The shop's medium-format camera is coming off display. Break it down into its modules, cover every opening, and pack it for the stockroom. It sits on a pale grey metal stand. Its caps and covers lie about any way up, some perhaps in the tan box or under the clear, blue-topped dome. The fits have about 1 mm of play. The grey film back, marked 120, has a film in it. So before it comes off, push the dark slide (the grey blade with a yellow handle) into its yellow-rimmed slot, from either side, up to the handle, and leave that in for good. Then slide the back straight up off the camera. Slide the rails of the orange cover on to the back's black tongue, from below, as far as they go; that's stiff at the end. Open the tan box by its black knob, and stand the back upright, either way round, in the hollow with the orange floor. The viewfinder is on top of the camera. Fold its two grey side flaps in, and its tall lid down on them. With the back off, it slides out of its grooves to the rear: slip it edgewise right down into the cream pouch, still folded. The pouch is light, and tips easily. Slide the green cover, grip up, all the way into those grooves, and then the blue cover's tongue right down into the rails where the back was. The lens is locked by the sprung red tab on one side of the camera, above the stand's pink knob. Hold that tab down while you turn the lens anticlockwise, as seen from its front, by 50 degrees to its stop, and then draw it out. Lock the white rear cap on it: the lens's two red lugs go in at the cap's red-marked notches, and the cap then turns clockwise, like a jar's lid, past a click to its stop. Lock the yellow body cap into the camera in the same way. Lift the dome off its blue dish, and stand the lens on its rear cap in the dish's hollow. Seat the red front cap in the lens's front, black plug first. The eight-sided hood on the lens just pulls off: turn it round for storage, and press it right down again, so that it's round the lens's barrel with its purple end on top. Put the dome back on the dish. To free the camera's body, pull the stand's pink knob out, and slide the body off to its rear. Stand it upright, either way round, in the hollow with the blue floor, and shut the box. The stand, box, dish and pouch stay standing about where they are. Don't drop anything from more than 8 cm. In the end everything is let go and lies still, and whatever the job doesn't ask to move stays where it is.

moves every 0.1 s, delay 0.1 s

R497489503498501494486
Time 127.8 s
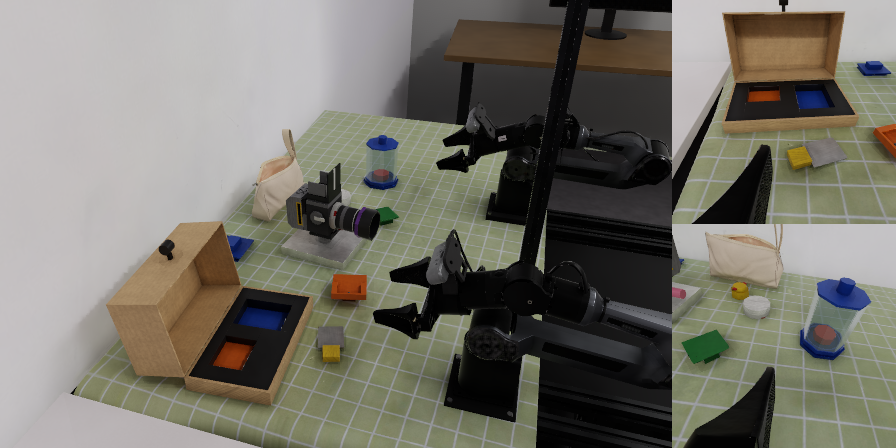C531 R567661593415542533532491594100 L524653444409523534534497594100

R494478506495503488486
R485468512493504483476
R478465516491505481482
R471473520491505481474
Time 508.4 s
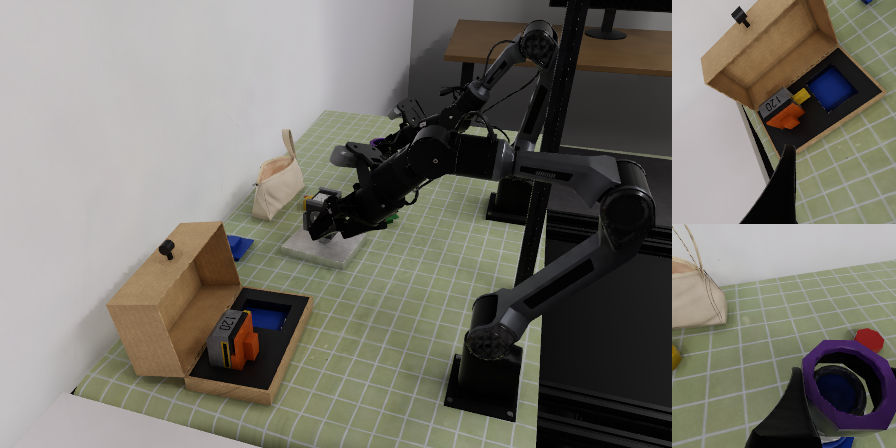C531 R533667617430553548559503581062 L502629450433570526565538566068

R499505498
R499505498
R499505498
R500506498
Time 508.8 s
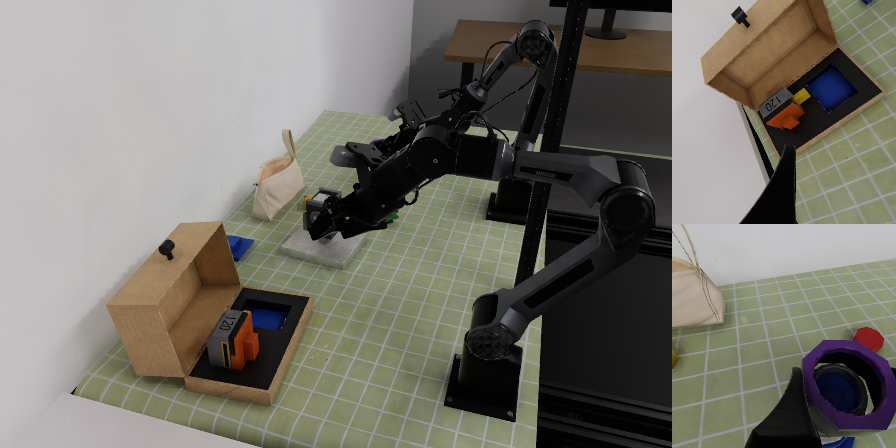C531 R533668617430552549560504580062 L502629450433570526565538566068

R500508498
R501510497
R501511497
R502513496
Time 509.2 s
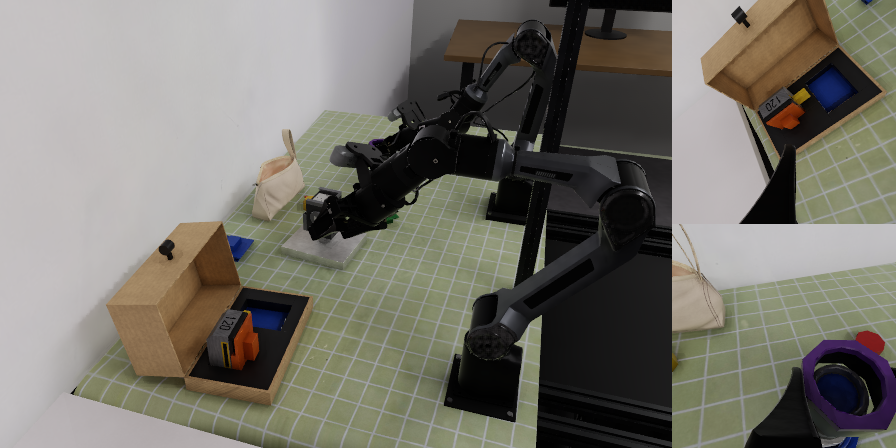C531 R532668617429550550559504580062 L502629450433570526565538566068

R503515496498499497490
R503518496498499497490
R502516496499499497490
R500509498
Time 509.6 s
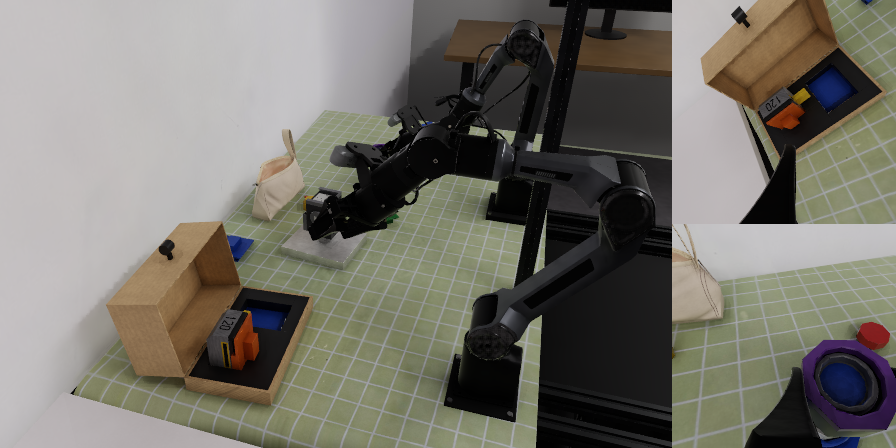C531 R533672617430552549559504581062 L502629450433570526565538566068

R500507498
R501507498
R501509497
R502510497
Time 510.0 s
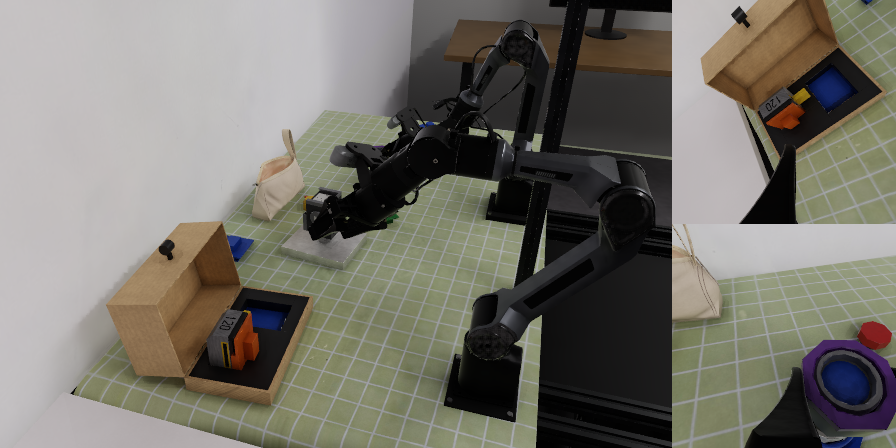C531 R532673617430551549559503581062 L502629450433570526565538566068

R502509497
R502506497
R502505497
R502505497
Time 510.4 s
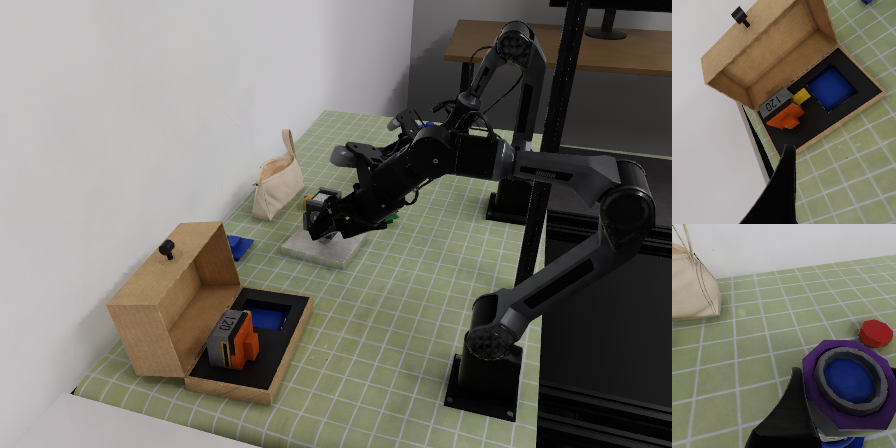C531 R532674617430551550559503581062 L502629450433570526565538566068

R502506497
R502506497
R502505498
R502505498
R502505498
R502505497
R502505497
R502505498
R502505498
R502505498
R502505498
R502505498
R502505498
R502505497
R502505497
R502505498
R502505498
R502505498
R502505498
R502505498
R502505498
R501503499
R500501500500500500490
R501501499500500500514
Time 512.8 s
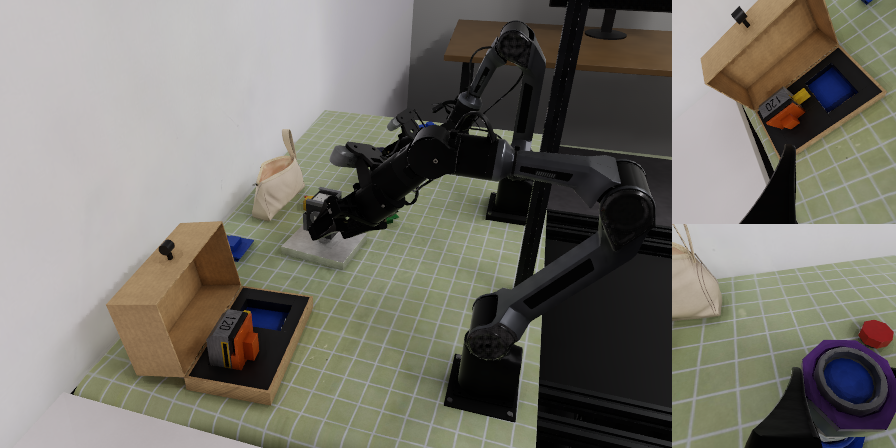C531 R532674617430551550559503581062 L502629450433570526565538566068

R501501499500500500512
R501501499500500499510
R498498500
R497496501
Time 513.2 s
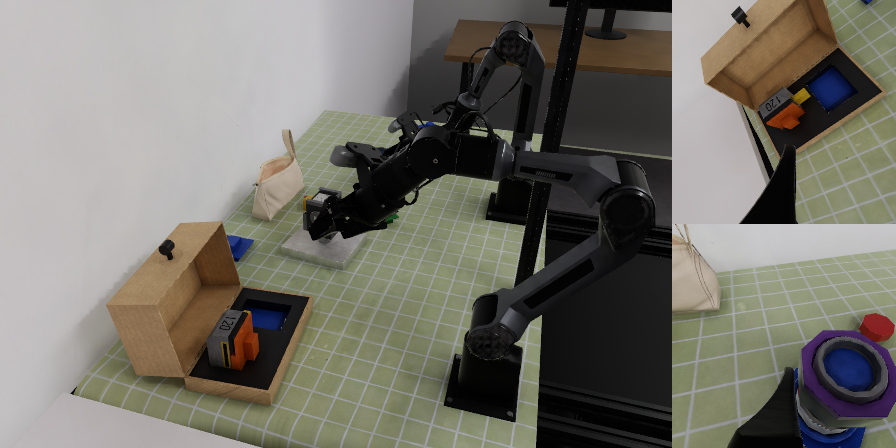C531 R533676617430553549559503581073 L502629450433570526565538566068

R497495502
R506488496
R516482490
R513468488501499504500
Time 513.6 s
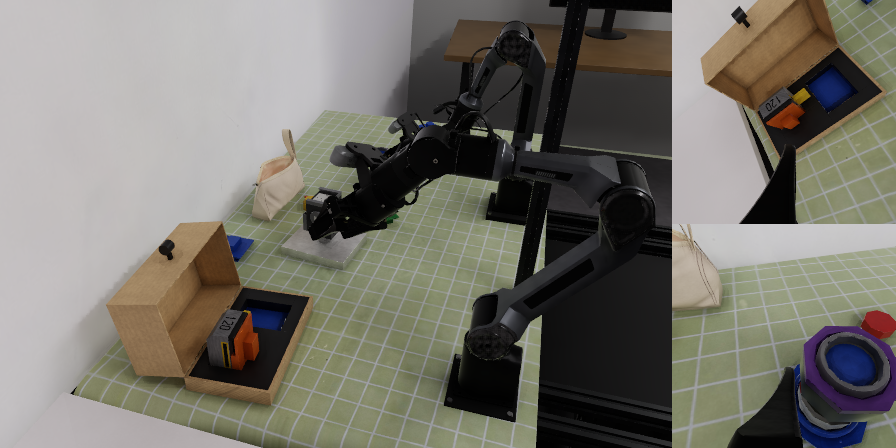C531 R535676615431553548559503581073 L502629450433570526565538566068

R505457491501498507500
R484450499500494505500
R467446506499491502500
R459456517498489494494
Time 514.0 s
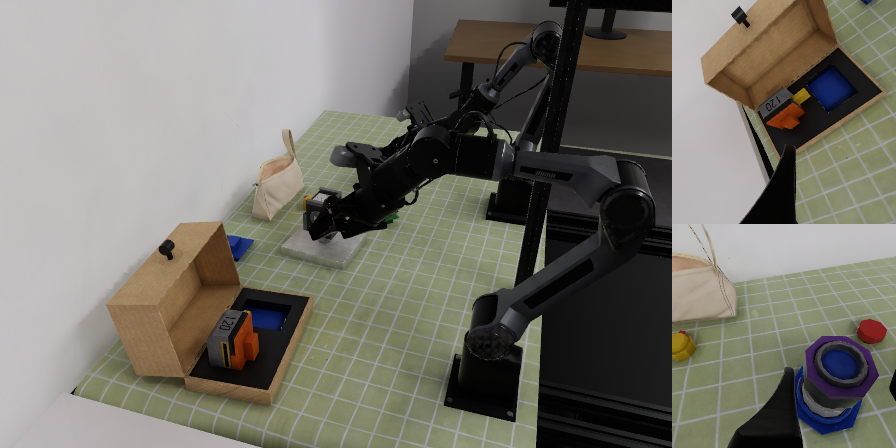C531 R537667612428552546557506582073 L502629450433570526565538566068

R461470523498488487494
R470489527498489482495
R478504529497491479500
R486512532496492478500
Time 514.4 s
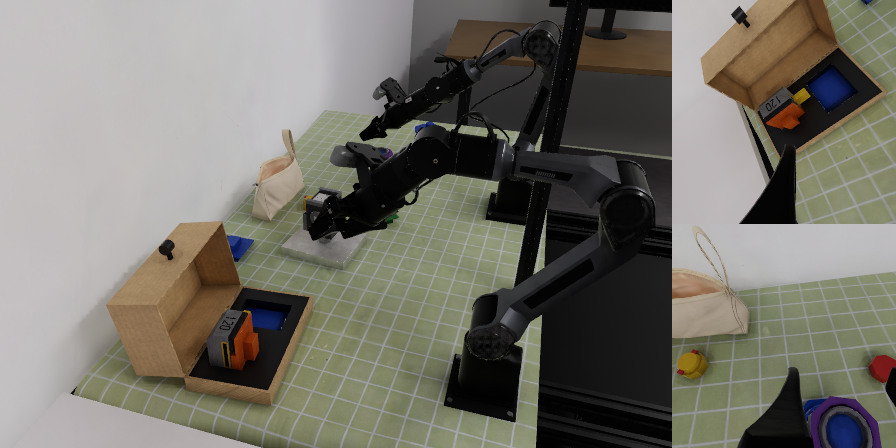C531 R523659619432565533547505588066 L502629450433570526565538566068

R490516534496493478500
R496518536496494479500
R500519537495494480500
R501510528498496487500
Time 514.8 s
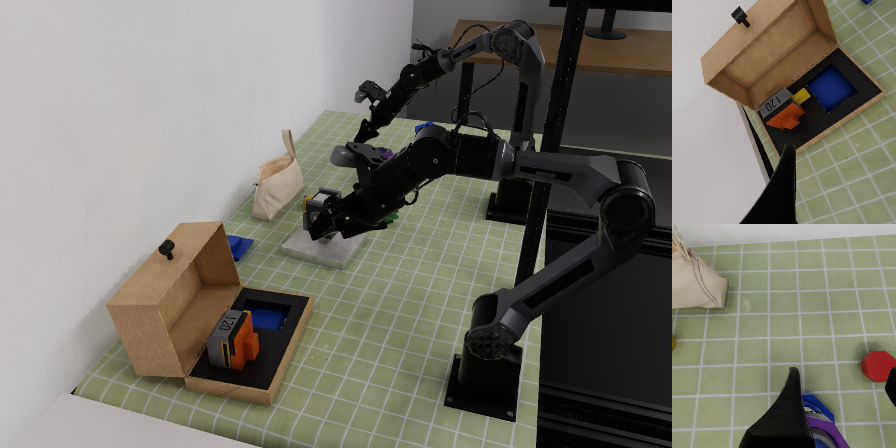C531 R521667629449583523542501591066 L502629450433570526565538566068

R504510527497496487500
R505509527498497488500
R505509528497497488500
R506506526498497490500
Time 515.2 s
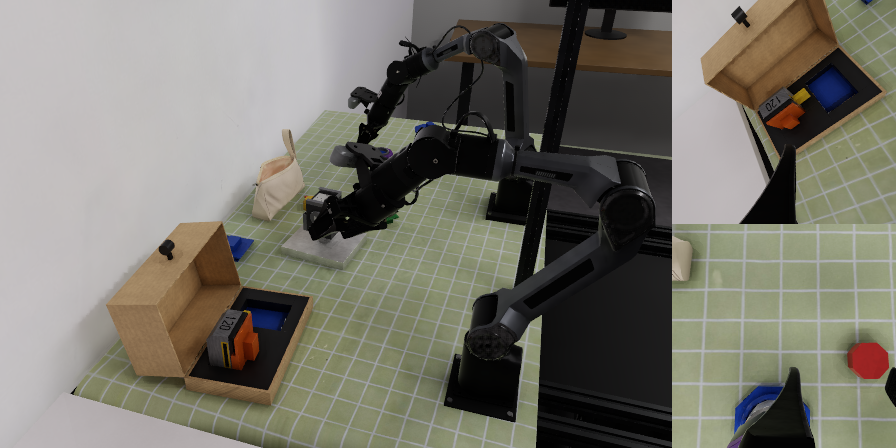C531 R523674636464592515539500592066 L502629450433570526565538566068

R506502522499498492500
R505499520500498494500
R504498518500498496500
R503496516500498497500
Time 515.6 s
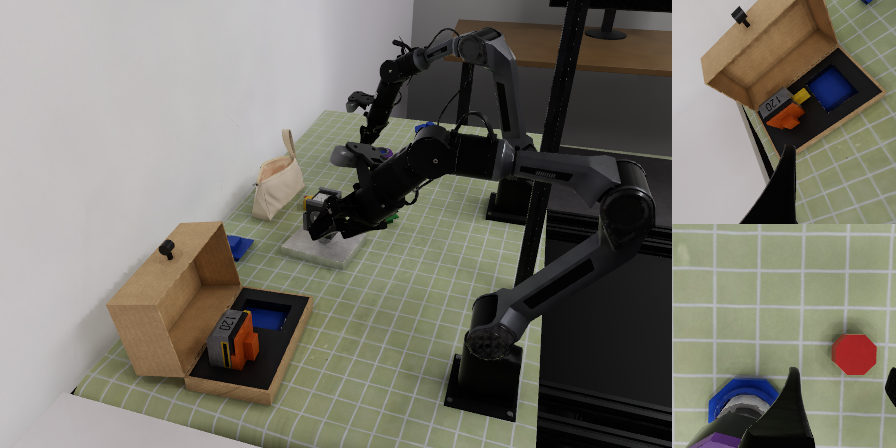C531 R526678641474596511538500593066 L502629450433570526565538566068

R502495514
R501495513501499498500
R501495514
R501495514501499498500
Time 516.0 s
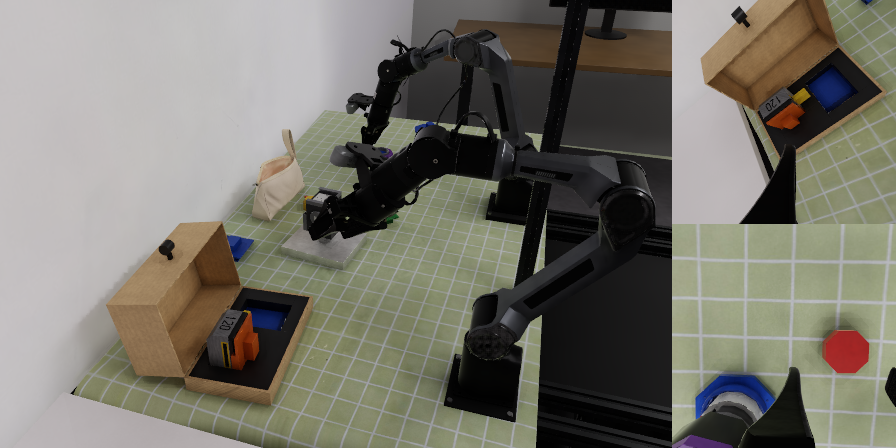C531 R527680644478597509537500593066 L502629450433570526565538566068

R500493512
R499492509
R498491507502499501500
R498490507503499502500
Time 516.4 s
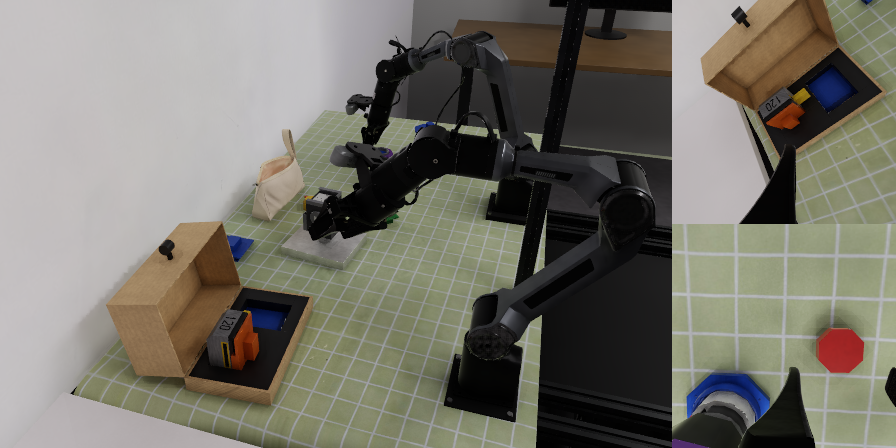C531 R528681645481598507537500593066 L502629450433570526565538566068

R498490507503499502500
R498490507503499502500
R497490507502499502500
R497490507502499502500
R498490507503499502500
R498490507503499503500
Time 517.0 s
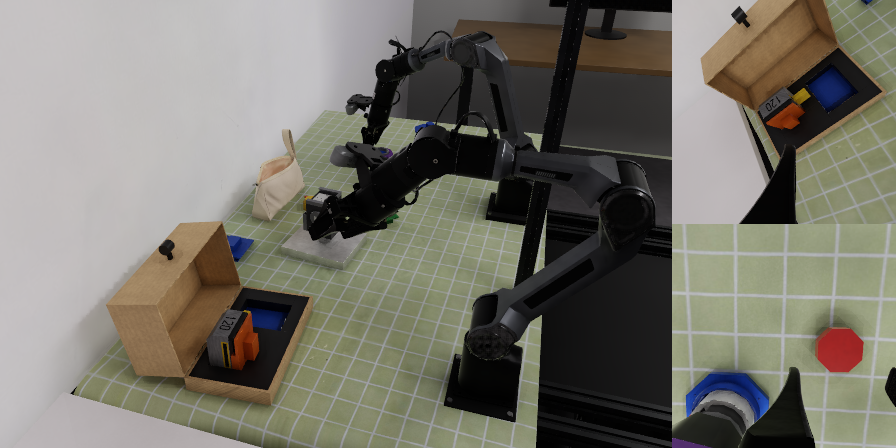C531 R528681646481598507537500593066 L502629450433570526565538566068

R497491507503499503500
R497491507503499502500
R497491507503499502500
R497490506502499503500
R497491506502500503500
R497491506502500503500
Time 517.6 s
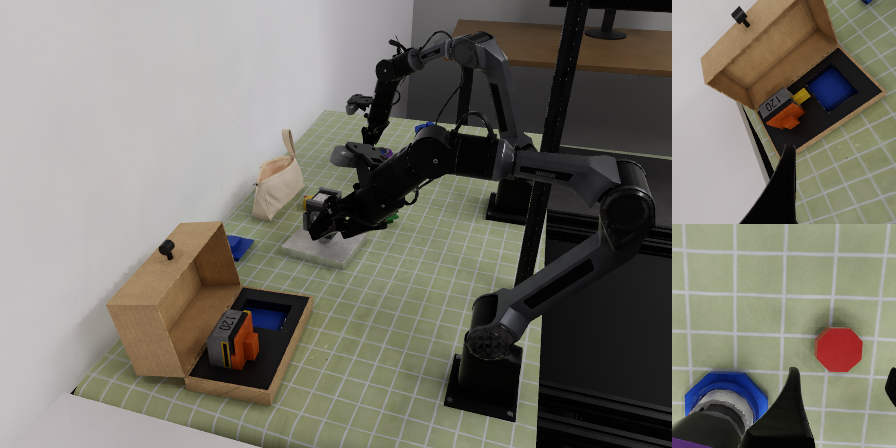C531 R528681646481598507537500593066 L502629450433570526565538566068

R497491506503500502500
R497490506503500502500
R497491506502500503500
R497490506502499503500
R497490506502499503500
R497490506503500503500
R497491506502500503500
R497491506502500503500
R497491506502500503500
R497491506502500503500
R494499506503499503500
R492506506503499503500
R491512505502499502500
R493513503
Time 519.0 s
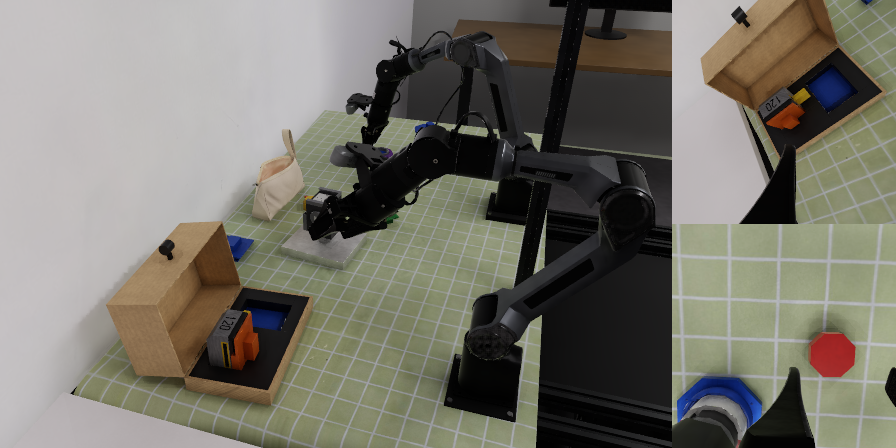C531 R528681647480597509536499593066 L502629450433570526565538566068

R495512501
R494509500
R494508500
R494508500
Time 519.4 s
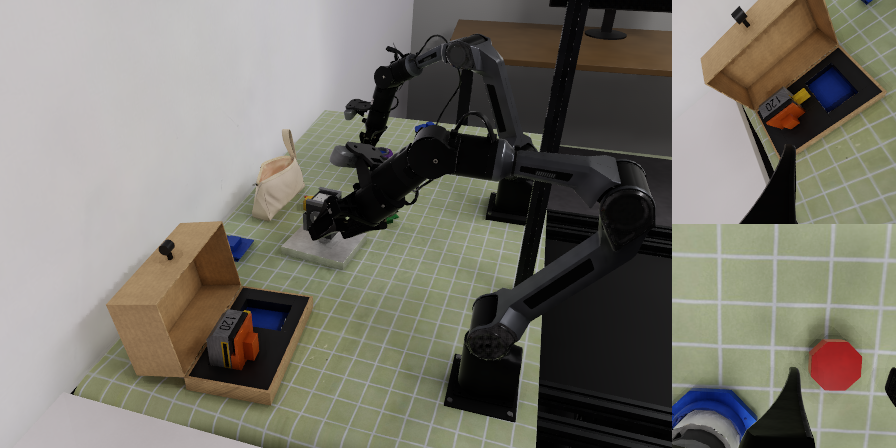C531 R527685648480598509537499593066 L502629450433570526565538566068

R494508500
R495509500
R495507499
R495504499
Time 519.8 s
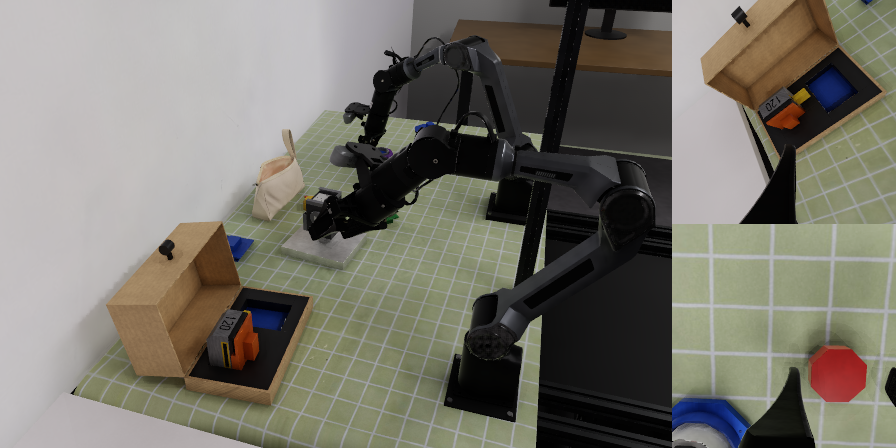C531 R526688649480597509537499593066 L502629450433570526565538566068

R496502498
R496501498
R496500498
R497500498
R496500498
R496500498
R497500498
R497500498
R496500498
R496500498
R497499498
R497499497
R497499498
R496499498
R497499498
R497499498
R496499498
R496499498
R497499498
R497499498
R496499498
R496499498
R496499498
R496499498
R496499498501499501460
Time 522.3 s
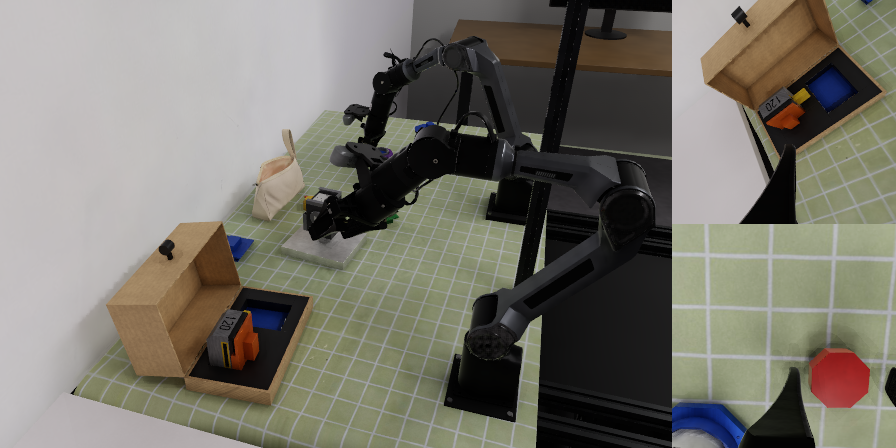C531 R526689649480597509537499593066 L502629450433570526565538566068

R497499498501499501460
R498499499500499501460
R499500499500500501461
R500500499500500500461
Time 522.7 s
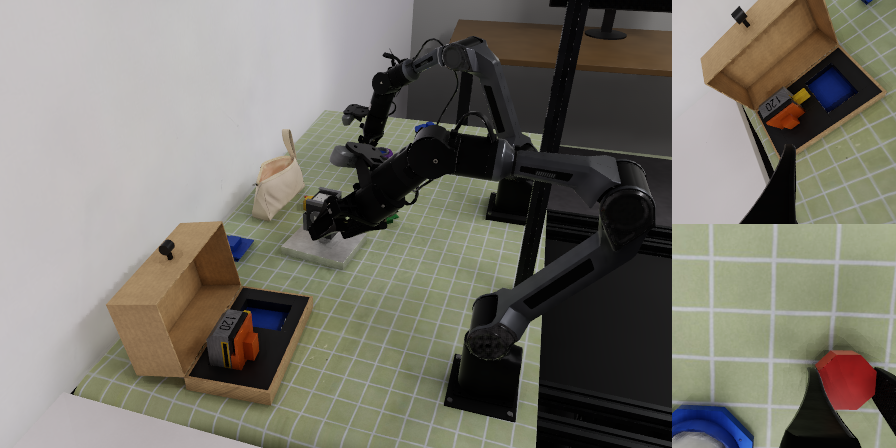C531 R525689649479597510536499593040 L502629450433570526565538566068

R500500500500500500461
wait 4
R500488499
R501476499
R502463492501499501490
R501452488502498502490
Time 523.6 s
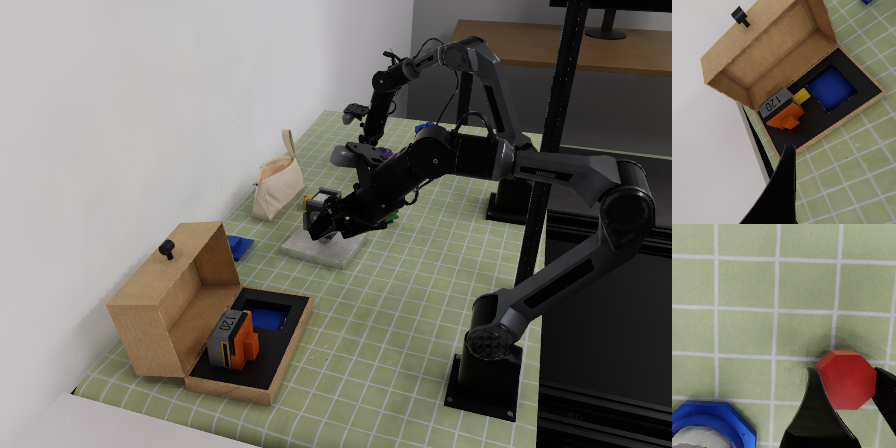C531 R525687648480598508536500593040 L502629450433570526565538566068

R504446474504494503490
R509446461504492503490
R513456456503491502490
R514467457501491500490
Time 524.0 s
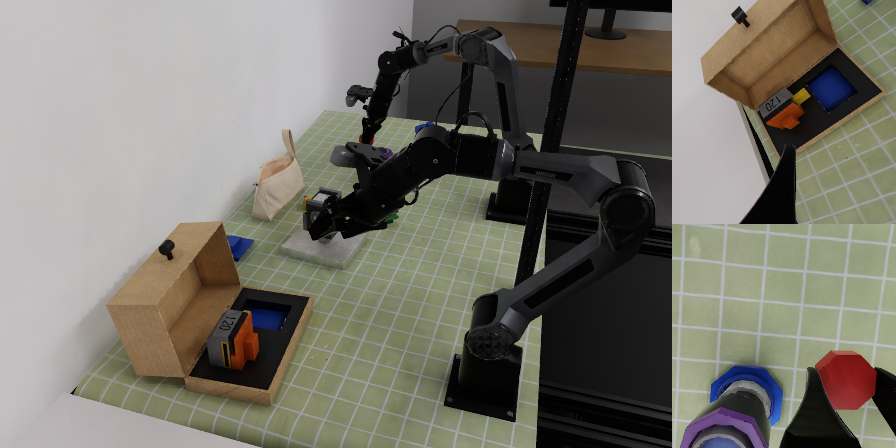C531 R526671640475596510530498595040 L502629450433570526565538566068

R514476461500492499490
R512483471500494499490
R511489474500494498490
R510494477500494498490
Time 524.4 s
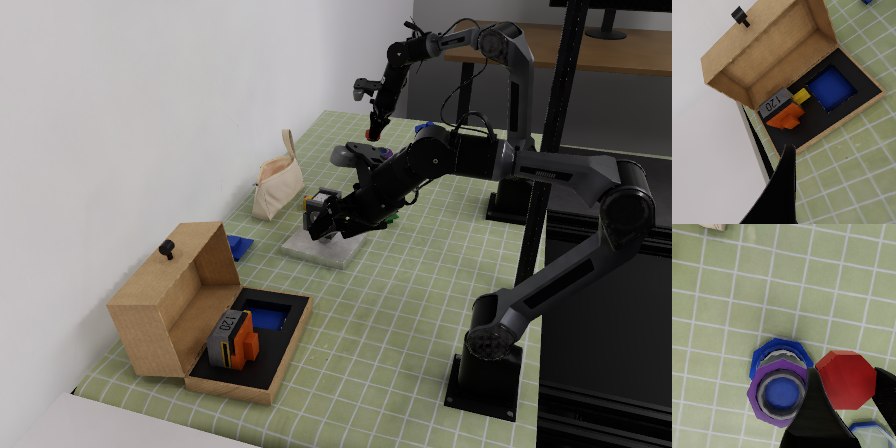C531 R529664628475596508522498597040 L502629450433570526565538566068

R510497478499494497490
R509497482499495497490
R507497485500496498490
R506496487500496498490
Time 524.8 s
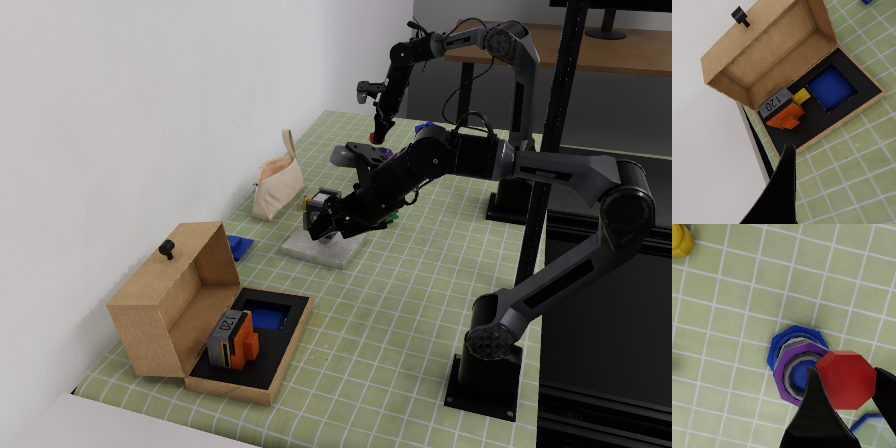C531 R531663622477597505517499599040 L502629450433570526565538566068

R506496489500497499490
R506496490500497499490
R506497490500497499490
R506497490500497498490
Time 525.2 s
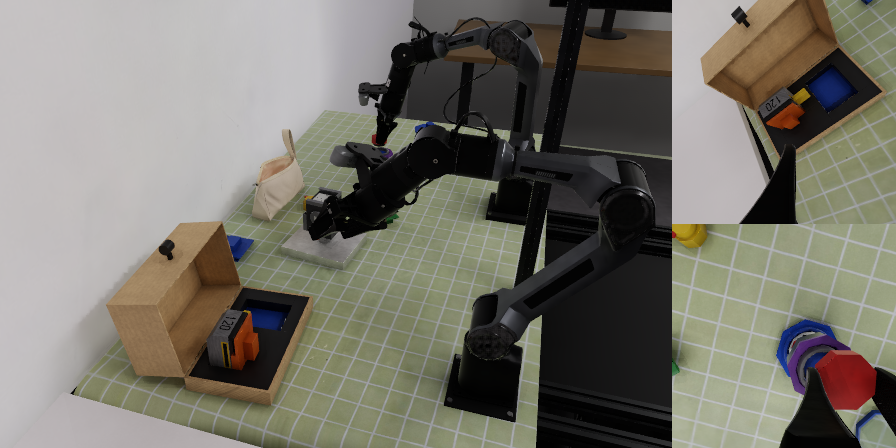C531 R532663618478597504514499599040 L502629450433570526565538566068

R505497493
R504497496
R503497498
R503497498
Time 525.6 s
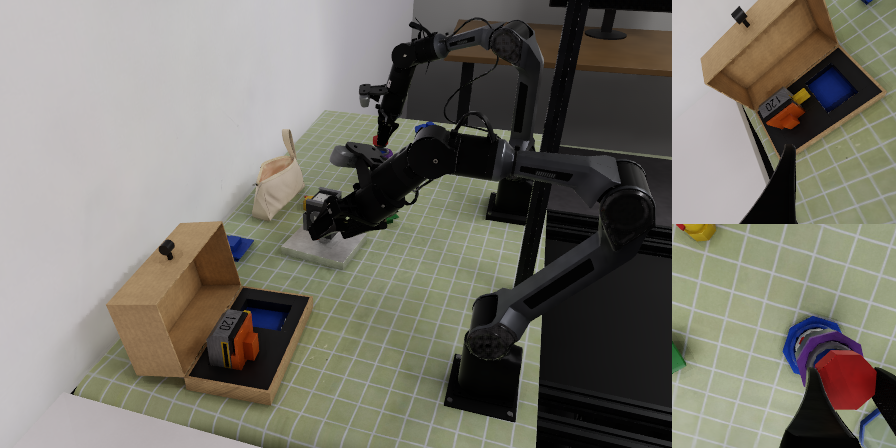C531 R533663617479598503513500599040 L502629450433570526565538566068

R502498499
R502498499
R502498500
R502498500
R502498500
R502498500
R502498500
R502498500
hold
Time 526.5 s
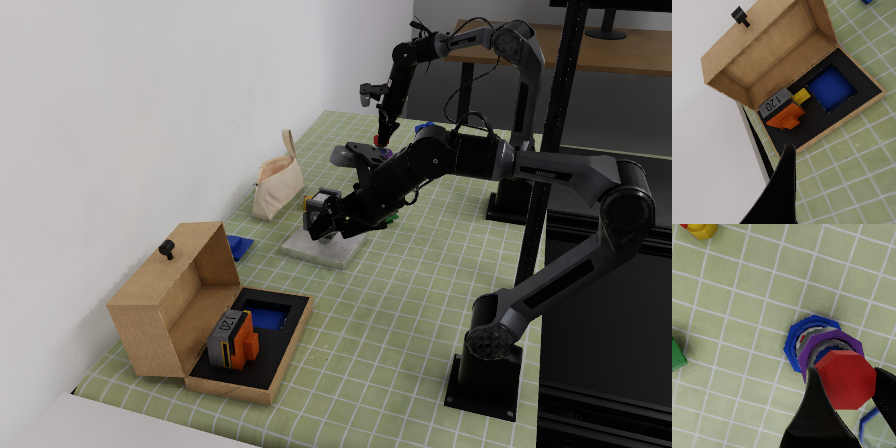C531 R533662616479598503512499599040 L502629450433570526565538566068

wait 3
R499503500
R499506501
R498507502
R498509502
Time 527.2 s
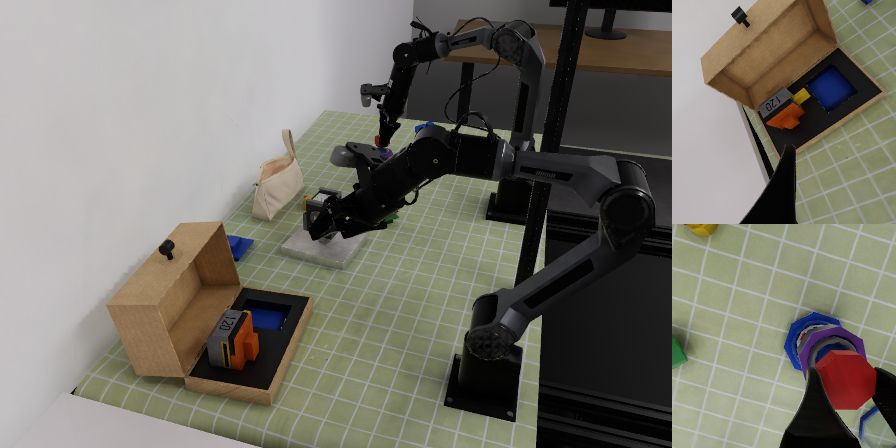C531 R534663616479598503512499599040 L502629450433570526565538566068

R497510502
R497510502
R497507502
R497505502
